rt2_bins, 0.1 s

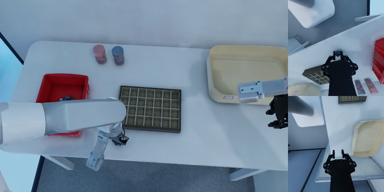R 383 -294 269, 0 -1 -100, 100 2 0, 29. L 346 155 26, -1 1 -100, 36 93 0, 19. Camera 122 37 862, 45 4 -89, 9 -100 0

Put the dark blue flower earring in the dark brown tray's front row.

0 128 128 128 128 128 128 147 128 128 135 128 128 128 201
